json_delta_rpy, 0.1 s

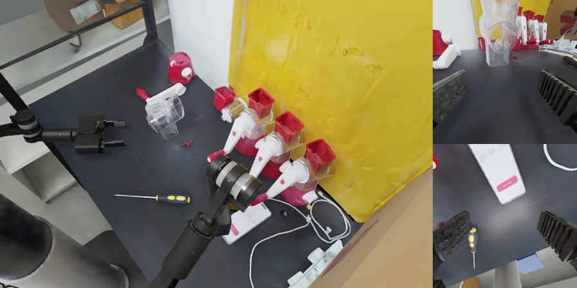R 449 -288 117, 0 -1 -100, -57 -82 1, 80. L 407 176 40, 82 -56 -12, -56 -83 5, 80. Camera 253 -499 947, 35 40 -85, 75 -66 1

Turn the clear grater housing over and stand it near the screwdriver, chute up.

{"left": {"position": {"x": 8.6, "y": -6.5, "z": -0.2}, "rotation": {"roll": 0.2, "pitch": 0.4, "yaw": 2.8}}}
